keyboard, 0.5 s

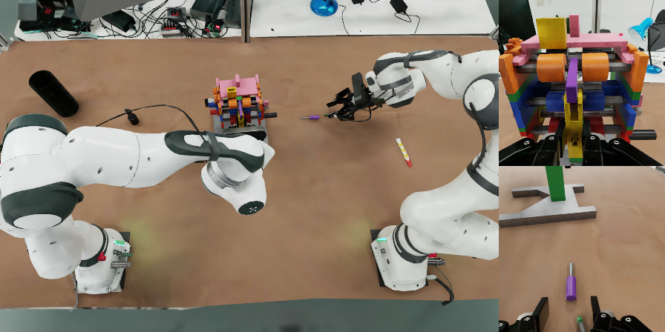R 329 1111 721, -80 61 2, 3 1 100, 50. L -30 904 542, -9 32 94, 100 1 9, 18. Camera 1172, 0 92 39, 100 0 0

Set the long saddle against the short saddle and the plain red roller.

L> f1 w2 z16
